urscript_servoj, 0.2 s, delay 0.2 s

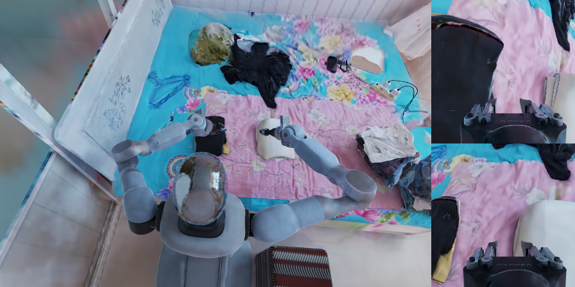R joints 41 23 -85 98 115 -32 14, 599 -271 160, 55 30 -78, 25 -95 -19, 41. L joints -6 -59 42 -90 -143 13 -55, 599 -36 124, 42 -45 -79, 16 -82 55, 40. Camera -176 -44 1273, 51 3 -86, 9 -100 2
servoj([0.7156, 0.4071, -1.4783, 1.7062, 1.9984, -0.5593, 0.2450]) # right
rq_move(154) # right
servoj([-0.1016, -1.0294, 0.7345, -1.5702, -2.4942, 0.2334, -0.9603]) # left
rq_move(156) # left

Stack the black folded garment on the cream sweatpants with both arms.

servoj([0.7310, 0.5049, -1.5101, 1.7875, 2.1017, -0.4539, 0.4112]) # right
rq_move(153) # right
servoj([-0.0925, -0.9427, 0.6849, -1.6015, -2.5149, 0.3119, -0.9993]) # left
rq_move(153) # left
